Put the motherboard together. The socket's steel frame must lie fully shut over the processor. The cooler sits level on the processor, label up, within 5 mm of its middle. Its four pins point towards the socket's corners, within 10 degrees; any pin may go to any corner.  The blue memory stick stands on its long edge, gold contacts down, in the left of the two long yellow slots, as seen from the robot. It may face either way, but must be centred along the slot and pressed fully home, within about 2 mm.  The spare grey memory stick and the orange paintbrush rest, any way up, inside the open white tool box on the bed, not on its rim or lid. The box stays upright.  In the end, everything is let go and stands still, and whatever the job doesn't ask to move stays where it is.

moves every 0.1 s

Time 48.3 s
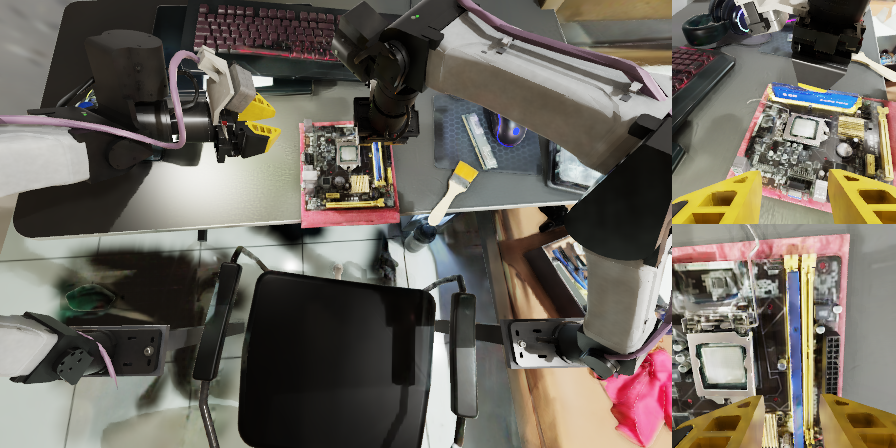C573 R519622328497599514600503502029 L473600323587539530533501405034

R531460477499513498506 L437460481488464502507
R539468472500519499506 L433469488484458503507
R548479467501526499508 L426479496481454504507
R551484469503530499506 L422486499479452504500
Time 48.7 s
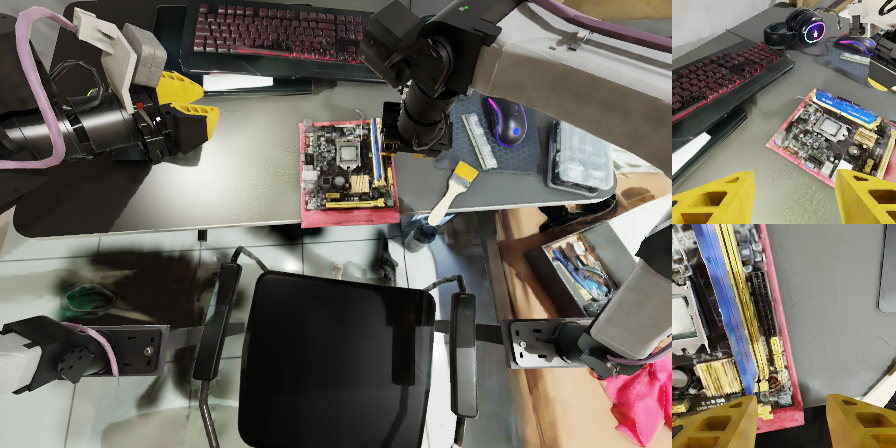C573 R531615316503600510599499485037 L454583318571541558565494424042

R550488474506534500508 L418491501478451504505
R548490477508535501505 L417489503479451504500
R543491481508533502506 L416484505482451504505
R538492484508530501500 L415484505483452504500
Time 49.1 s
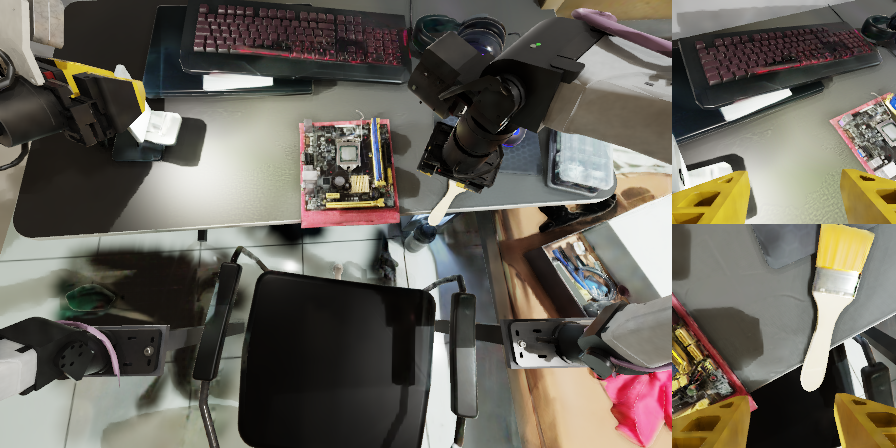C573 R547615306507599509589498454045 L430576321538553576592486464048

R527492492508523501500 L416493506484453504505
R519493497507517501500 L417500508484454503500
R511493502506510501500 L421514514483456503505
R506492505505506500500 L424522518483456503500
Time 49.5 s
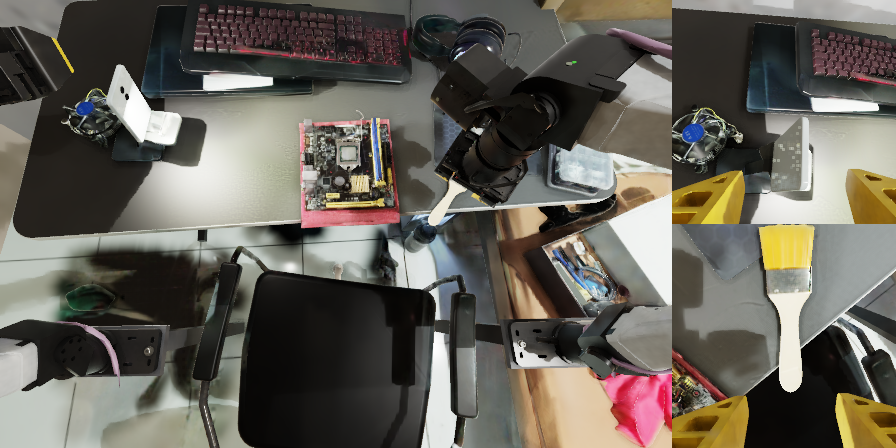C573 R552615303508599511580500441046 L406575326502563577598485509053

R504492506504503500500 L427528523484455503505
R504492505504502500500 L429530525486454504500
R503492505504501500500 L435534526488454504505
R503492505504501500500 L442538524489455505500
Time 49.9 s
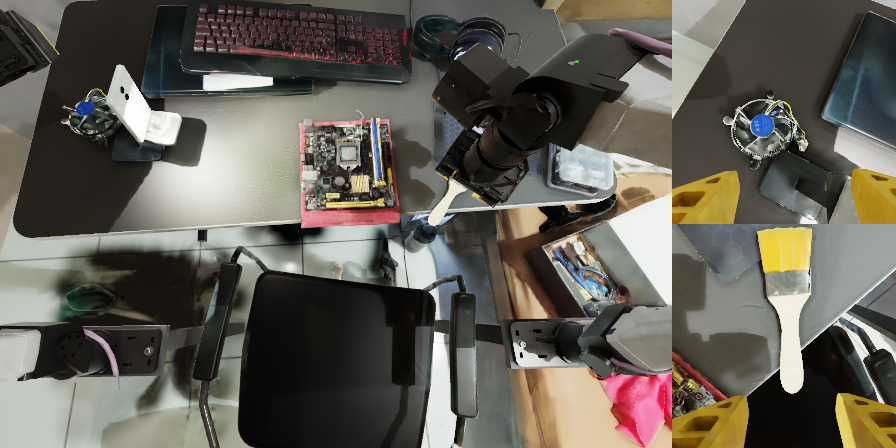C573 R552615303508599512579501439046 L387586336471574560586491551059

R503493505503500499500 L462542516492463505500
R502494504 L479543509494470505500
R501496503 L491533502497480504500
R500497502 L496522501499487504500
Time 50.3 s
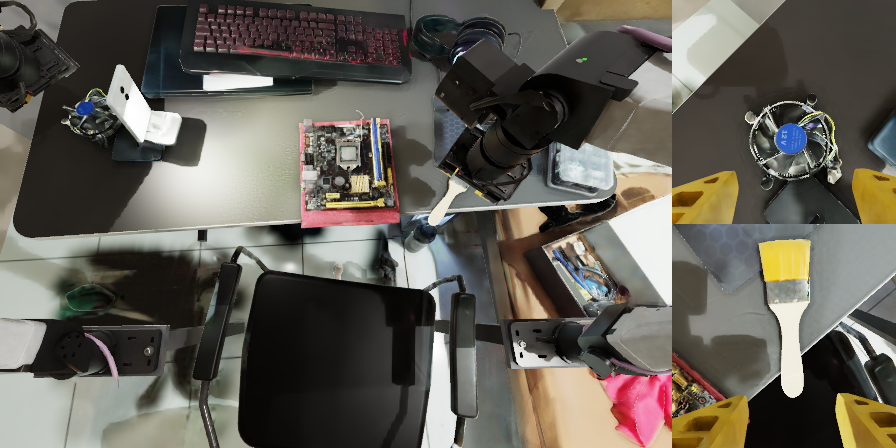C573 R553614304509599514579501439046 L380600341457578545569497572059

R499497501 L498511500500493504500
L497507497500495504500
L497507496498497504500
L497507495497497504500
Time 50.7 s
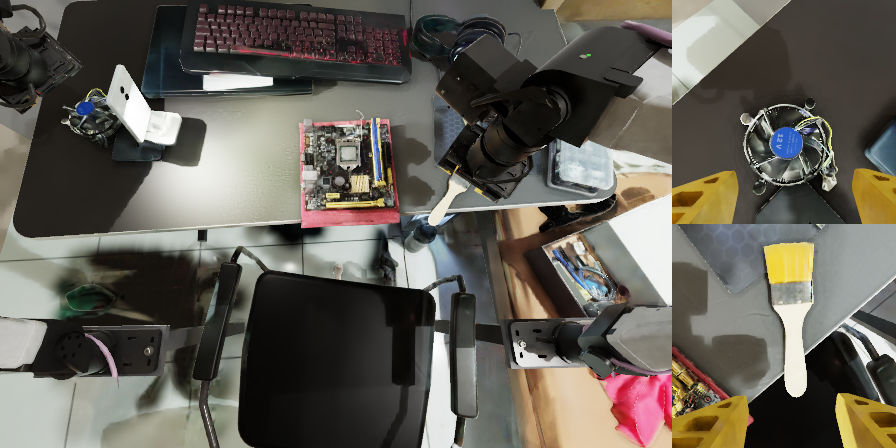C573 R553613304509599515579502439046 L380600342455577546567495574059

R501501498 L497505495497498504500
L497505495497498505500
L498506495497499504500
L499506496497499503500
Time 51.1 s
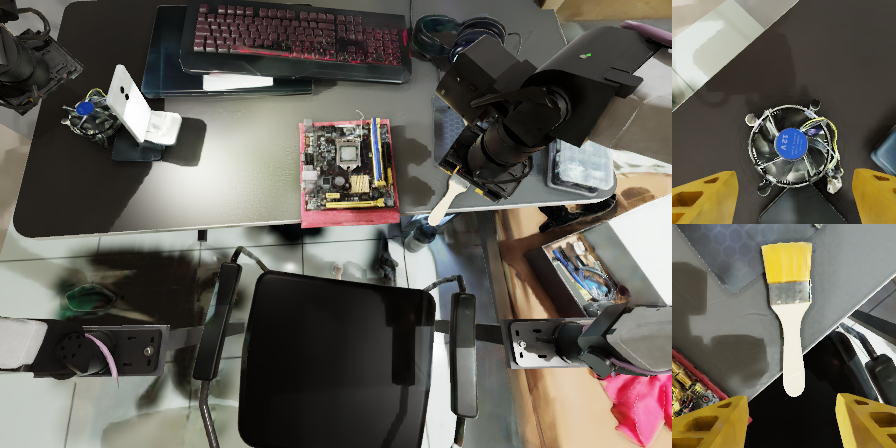C573 R553613304509599514579502439046 L380601341452576544566497575059

L499504498
L499502499
hold
hold
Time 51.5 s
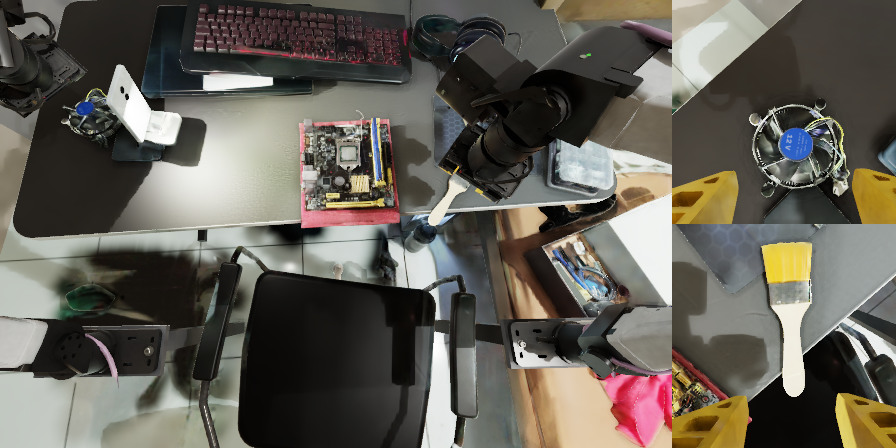C573 R553613304509599514579502439046 L380602341451576543565499576059

hold
R501511500 L498504502
R502521501 L496509505
R504540503500499500500 L492519511500501499492
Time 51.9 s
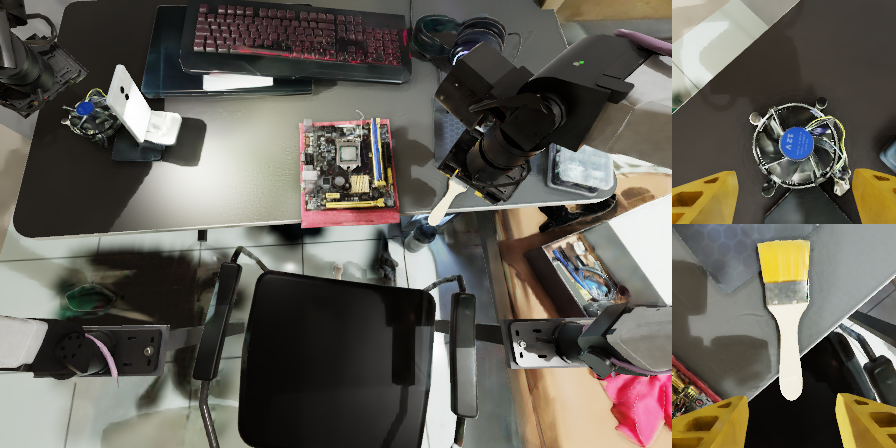C573 R553614304510599514579501439046 L380603341451576542565500576059

R505554507501498501500 L489528516500501499492
R502550509501498502500 L487533517501501499491
R498542511502498502500 L487532517502502499495
R494529512503498503500 L493527514503503499500
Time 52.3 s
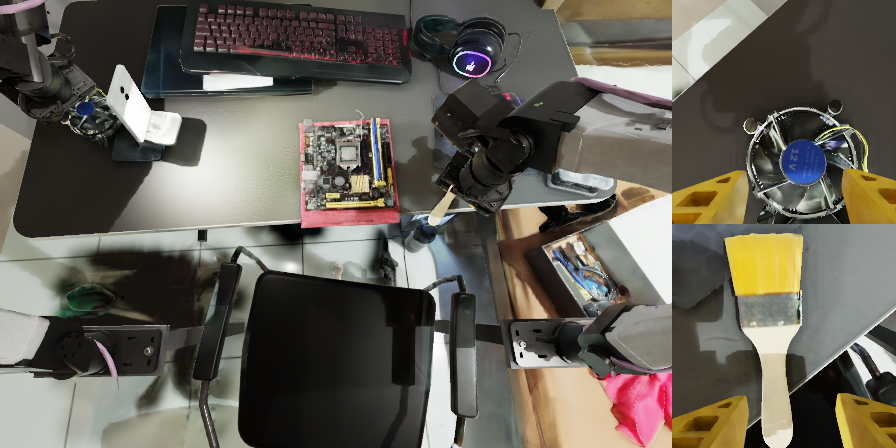C573 R556629304510599513580500440046 L376614344450577540564503577049

R494523509502498502500 L497522513504503499500
R497521506 L499516511504503498500
R498521503 L500514509503503498500
R500520501 L500510508503502498500
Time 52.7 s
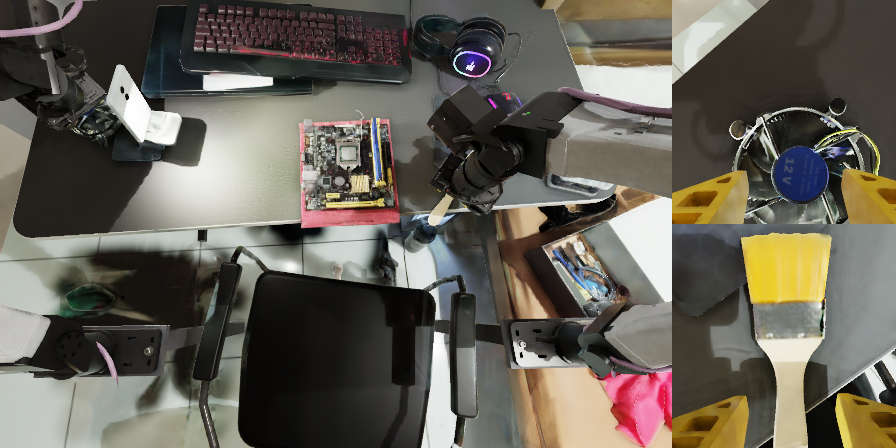C573 R555632306508598515581502442046 L375620345450576541565502576048

R500518500 L499510506502502498500
R500517500 L499511505502502498500
R501517500 L500511504501502498500
R501516499 L500510504501502498500
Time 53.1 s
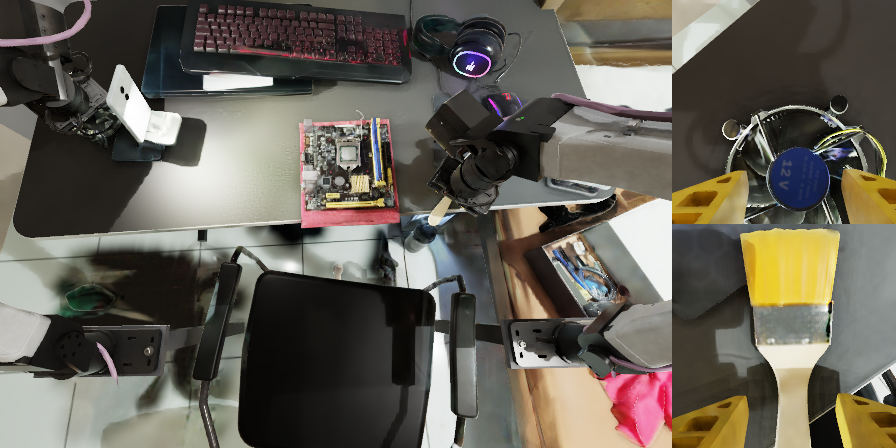C573 R555634306508598516581503442046 L375622345450576542565501576048

R501515499 L499508505501502498500
R501513499 L499506504501502498500
R501512499 L500504503501502498500
R502512498 L500504503501502498500
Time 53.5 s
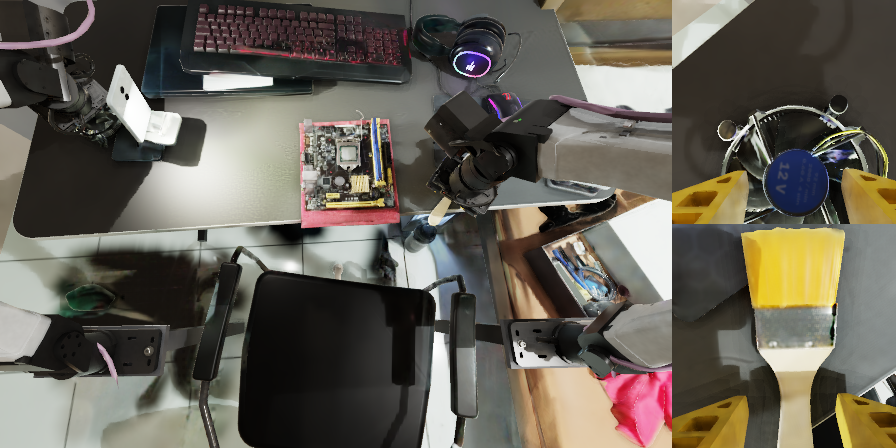C573 R555635306508598516581503442046 L375623346450576542565501576048

R502512498 L500503503
R502510498 L500503503
R501505499 L499503502
R500503499 L499503501
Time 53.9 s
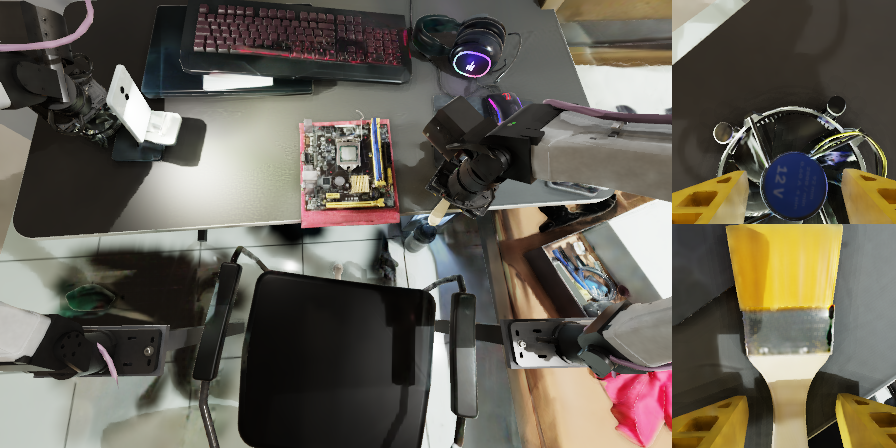C573 R555637306509599515581501442046 L375624346451576543566499575048

R500503499
R500503499
R500503499
R500503499
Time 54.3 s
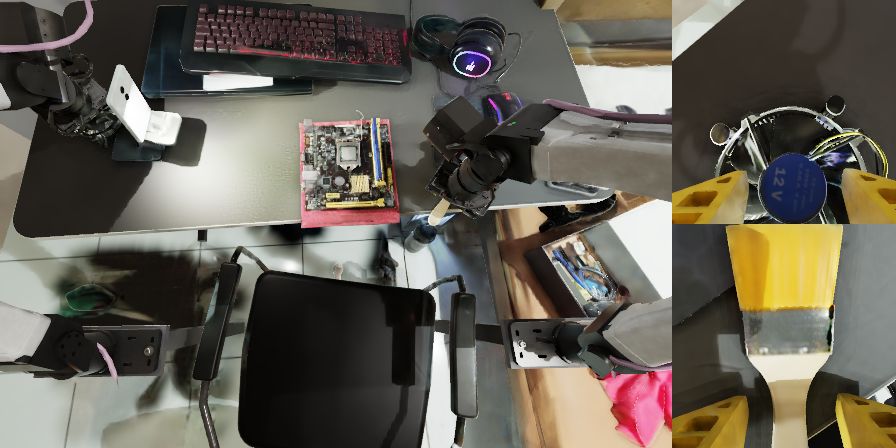C573 R555637306509599515581501442046 L375624346452576544566499575048

R500503499
R500503499500501501463 L500500500500500500460
R500503499500501501463 L500500500500500500460
R500500500500500500500 L500500500500500500468
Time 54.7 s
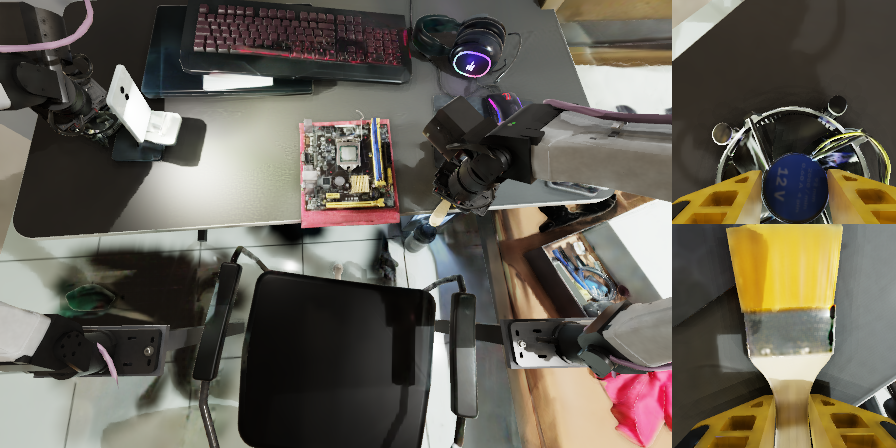C573 R556637306509598515581501442017 L375624346452576544566499575033

R500500500500500500513 L500500500500500500467
R501500499500500500513 L500500500500500500467
R500500500500500500510
hold
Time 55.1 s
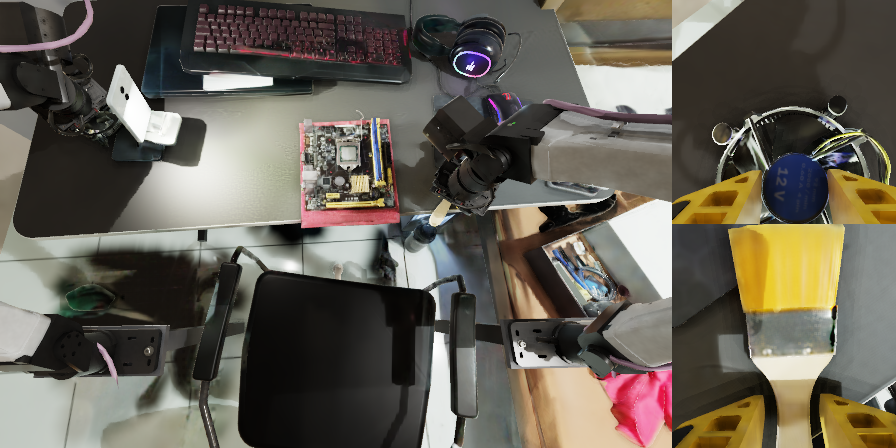C573 R555637306509598515581502442029 L375624346452576544566499575033

hold
R500500499500500500480
R500500499500500500480
R500500500500500500489
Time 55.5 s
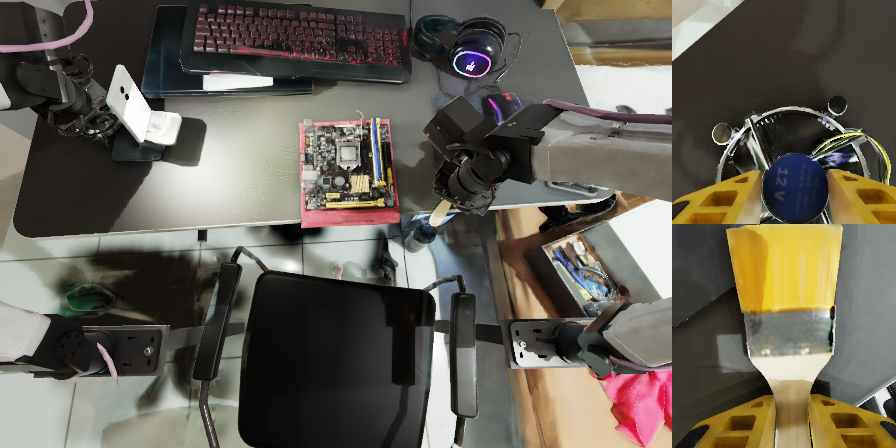C573 R556637306509598515581501442017 L375624346452576544566499575033

R500500500500500500492
R500500500500500500492
R500500500500500500492
R499491499 L500490500
R499482499499501501490 L500481500
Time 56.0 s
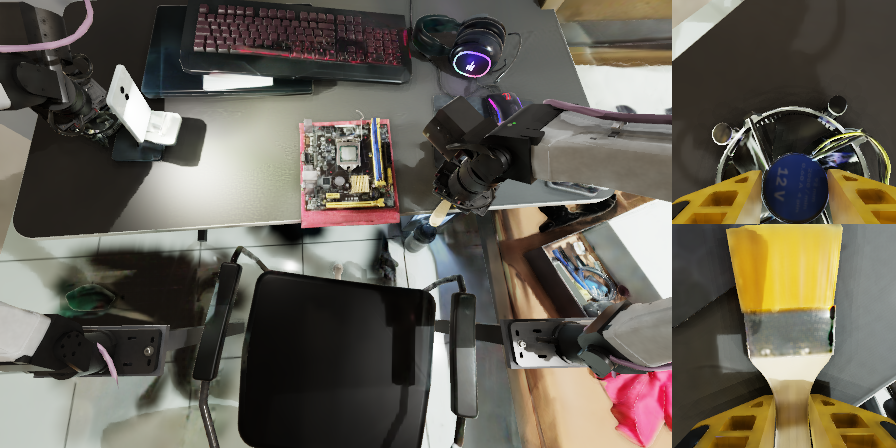C573 R556637306510598515581501442017 L375624346452576544566499575033

R500457499499499501490 L500458499
R499432500498497501490 L500435500
R508422498498493501490 L501414502503505501490
R521426492496490500490 L503399503506511501490
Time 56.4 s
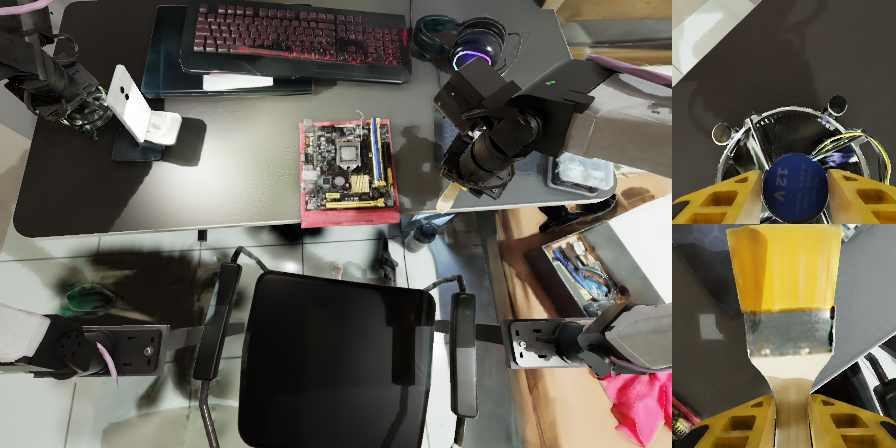C573 R555620308507598516583503444017 L376613347454579541568502573033

R544449478491487497490 L511398499506522501490
R558466472488484496490 L518405496504530502490
R568479469489481498490 L529415493503537502490
R573488467489478499490 L538421493502541502490
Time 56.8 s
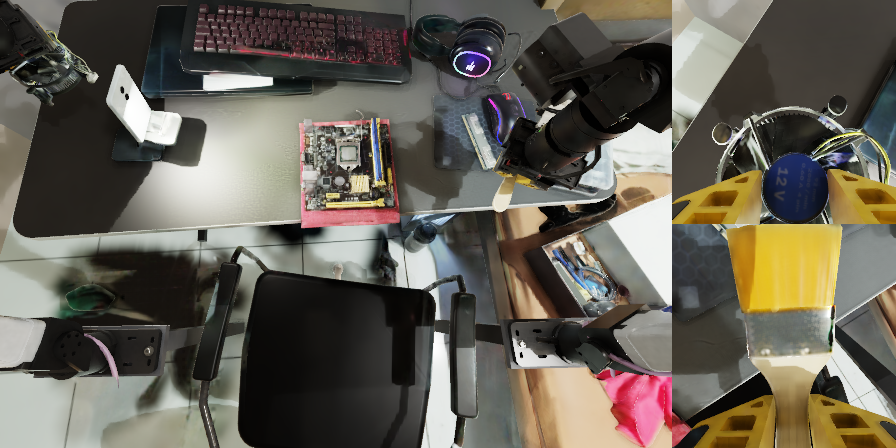C573 R571610305508599511587498451017 L380592347465578552583500556033

R575493466490475501490 L548423492503543502490
R572494470492473502490 L555422492504545501490
R570495472494471504490 L561427490505545501490
R568495474495469504490 L567433487505544500490
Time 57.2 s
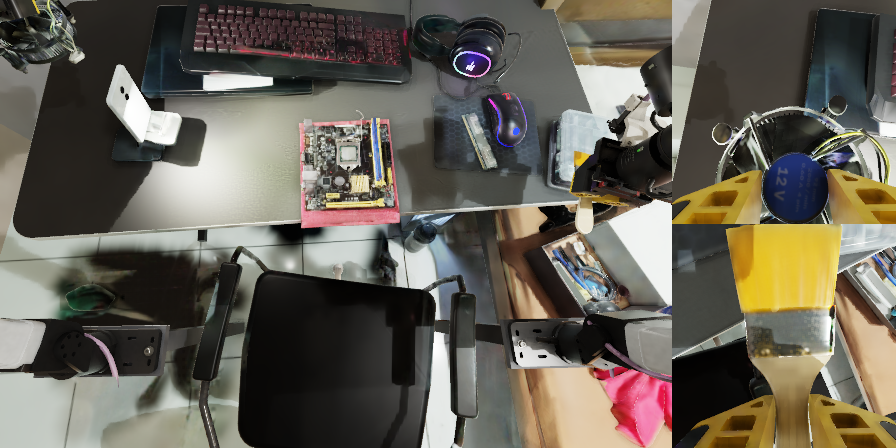C573 R602610295507600503594495466017 L394572347491578562599501514033

R567495475497468505490 L570448485505543500490
R566496476498467505490 L570462485504541500490
R565496477500466506490 L572479486503541500490
R564496478501465506490 L573489487503541499490
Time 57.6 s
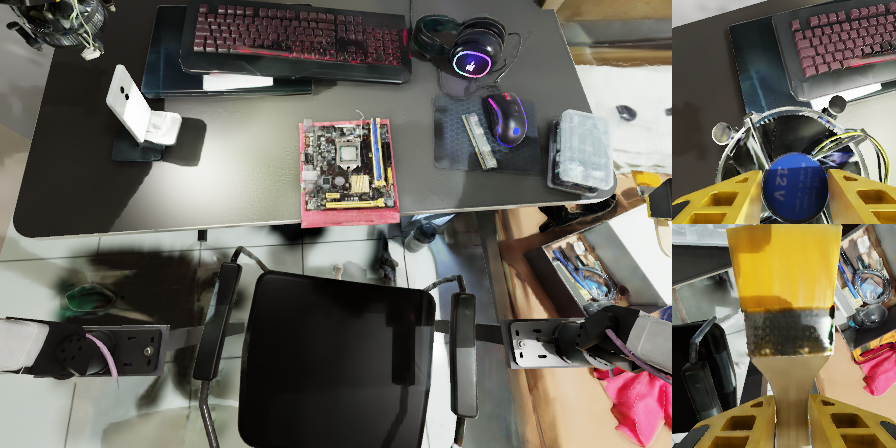C573 R627610287503600500599497484017 L415565343515579560597501475033

R565495482503465506490 L576499489504542499490
R568493487505465505490 L577504489505544498490
R565497491507467503490 L578509489506545497490
R561503492508468502490 L579512491506546496490
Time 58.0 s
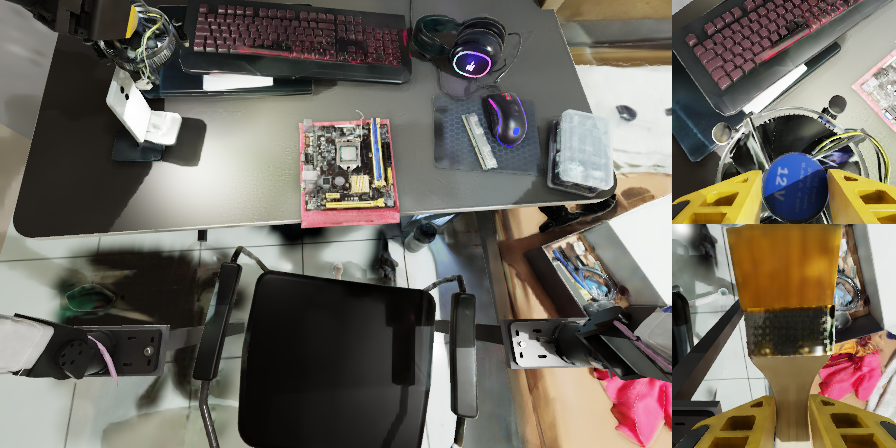C573 R651611279498600500600502507017 L436571339537581546578500438033

R551516496509471501490 L579513492506546495490
R547526498509473500490 L579512492507547495490
R537541503510475499490 L578510491508547494490
R532552507511476498490 L577506490509547492490
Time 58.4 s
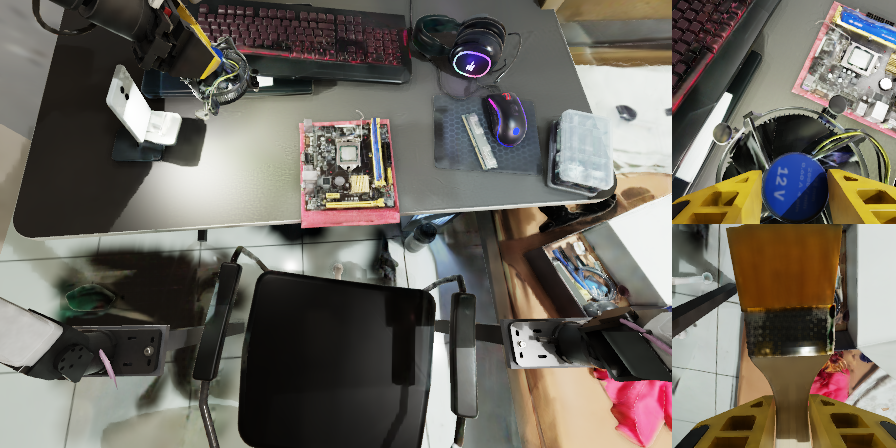C573 R665622275495600503596504529017 L458584337552582524544498410033

R523564509510482498490 L575507487507547492490
R520572509509488498490 L573511485505547492490
R519567511508493497490 L570516482504544492490
R521560511507496495490 L567521478502540493490
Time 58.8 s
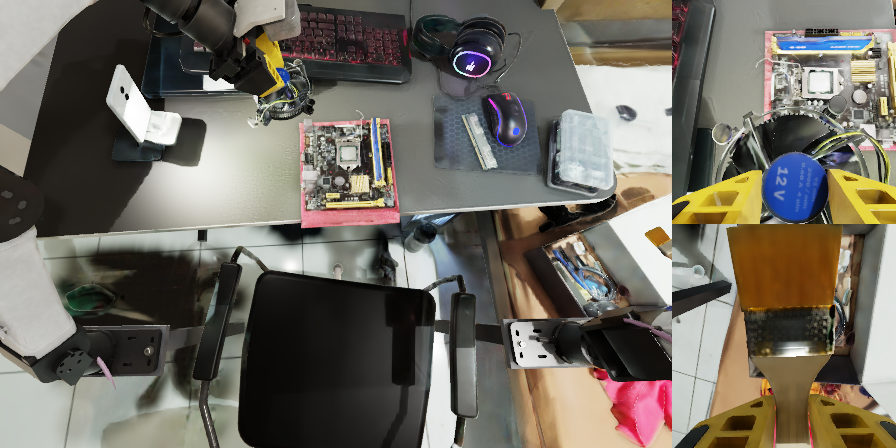C573 R668646274491600504592507539017 L480595337559580502503500400033

R520541512507497495490 L562522475500528493490
R517528511507498495490 L560519477500517493490
R512512510506499497490 L552516478499509493490
R506504509505499498490 L549512485501505492490
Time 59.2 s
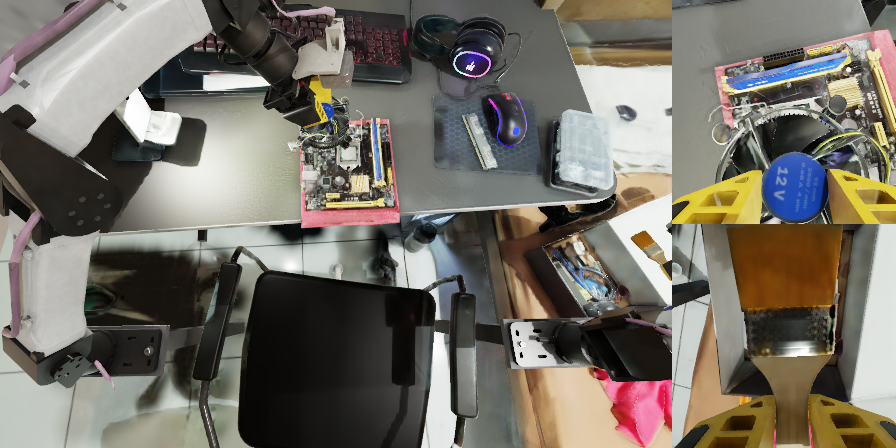C573 R672655275496600506591501541017 L495606331558581490484500401033

R501501508505499500490 L538512491500502492490
R499500506504500501490 L529512494499500493490
R497500506504500502490 L521508496499500494490
R496500505503500503490 L516502498500500494490
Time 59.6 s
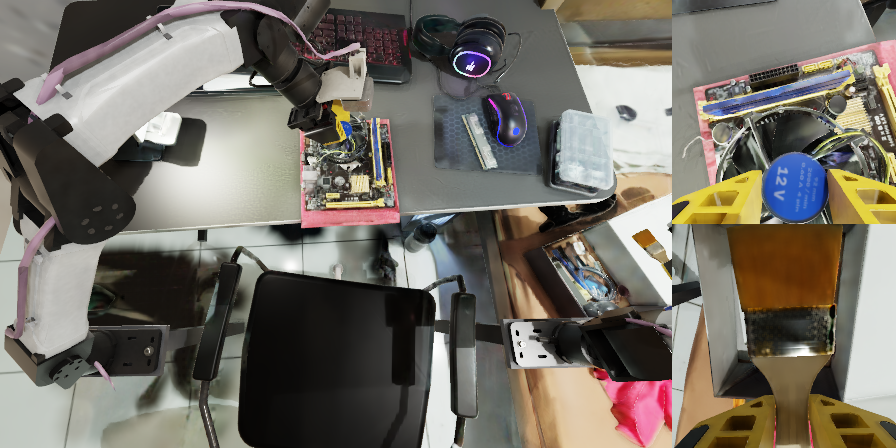C573 R674655276497600508591499541017 L503615329559580489482500402033

R496500504503500503490 L514496498501500494490
R497500503 L511494498500500494490
R498500501 L510489497500500495490
L510485497501500494490
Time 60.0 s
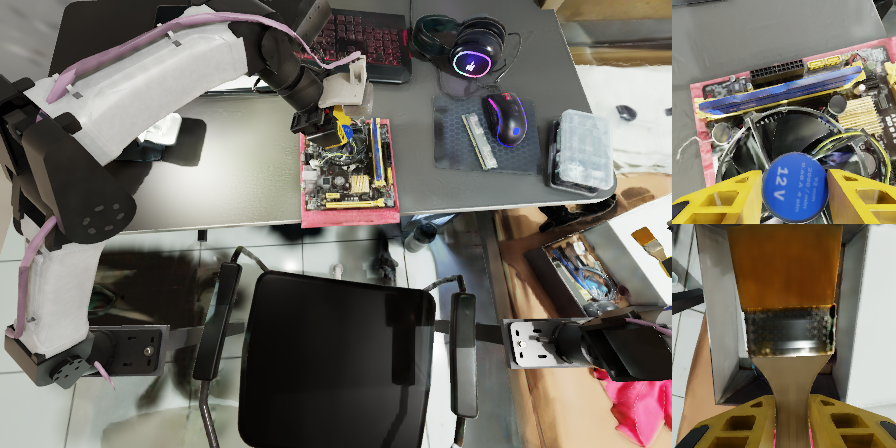C573 R673655277496599511591500541017 L503618329560579489483500401033

L510484497501501494490
L509484496500501495490
L509479496501501495490
R502499501 L509479496501501495490
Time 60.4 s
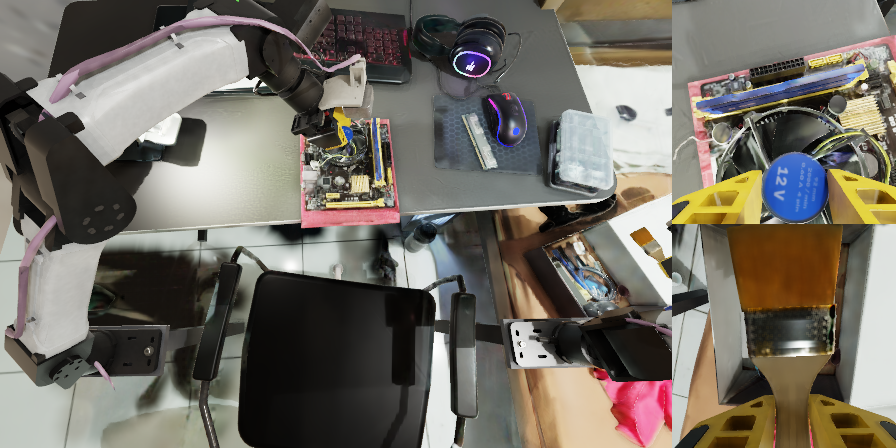C573 R672656276494599510591501541017 L503619329560580489483499401033

R502499501 L509479497501501495490
L508480498501501495490
L506482499501501495490
L502488498500501497490
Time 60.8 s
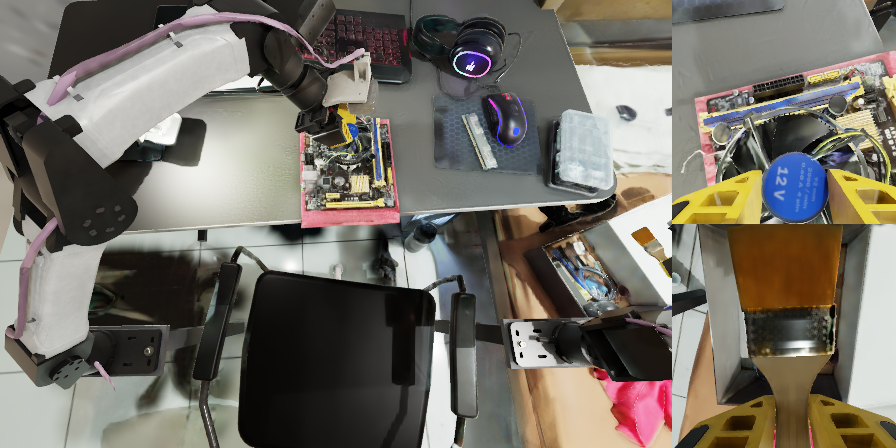C573 R673655277495599511591500541017 L506616329562578489483500402033

L500491499
L500492499
L500493500
L499495500
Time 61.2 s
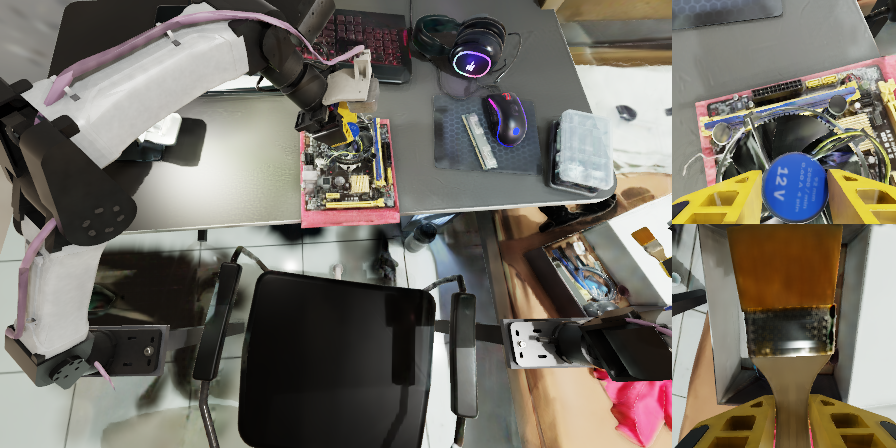C573 R673655277495599511591500541017 L506615328563577489482500402033

L499497500
L499498500
hold
hold
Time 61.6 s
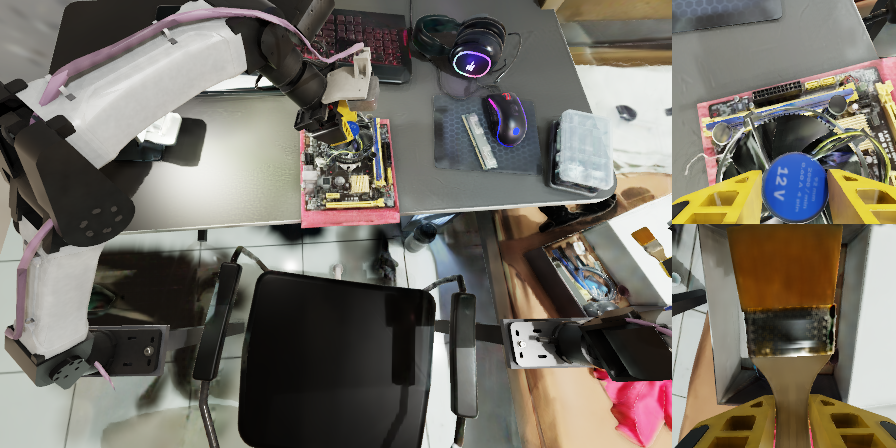C573 R673655277495599511591500541017 L506614328563577489482500402033

hold
R499509499 L500502500500499500490
R499517498 L501504499500498500490
R497538495500501499490 L502509500501498499490
R495554493 L503514500
R494567491500503499490 L504518501502499499490
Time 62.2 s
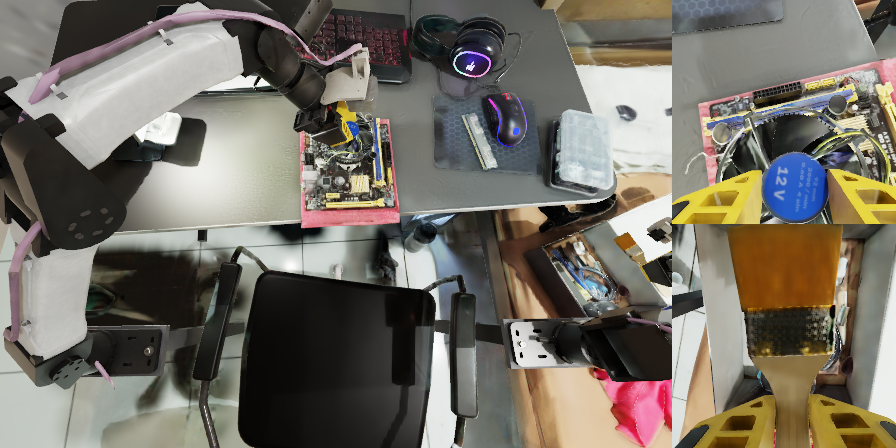C573 R670667275492599509591504541017 L506614328564576490483501401033

R498570492501503497490 L504519501
R505568496502503494490 L503517500
R509567499502502493490 L503513501501500500490
R511559501502502493490 L502511501500500500490
